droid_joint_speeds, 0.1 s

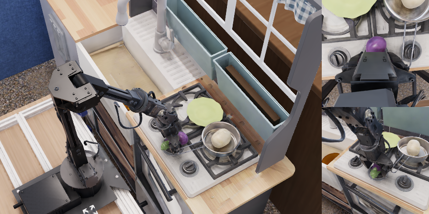R joints 0 -2 51 -5 26 10, 238 -13 28, 22 -5 -97, -11 -99 3, 50. Camera -148 -586 1102, 31 51 -80, 85 -53 0

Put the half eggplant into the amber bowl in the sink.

[0.01, 0.00, 0.01, -0.01, -0.03, 0.00, 0.22]
